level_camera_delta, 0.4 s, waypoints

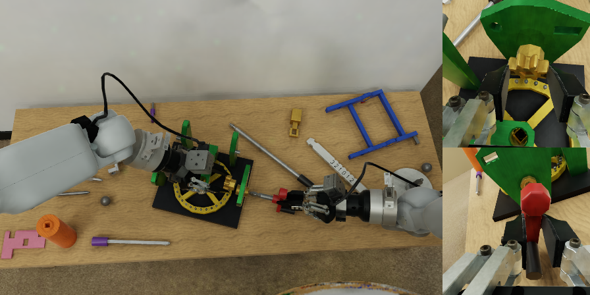R 139 945 294, -96 25 14, 23 37 90, 20. L 9 911 322, 75 66 -8, -15 6 -99, 37. Camera 1214, 0 91 41, 100 0 0

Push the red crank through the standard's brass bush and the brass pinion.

R500500500500500500480 L500504502500500500463
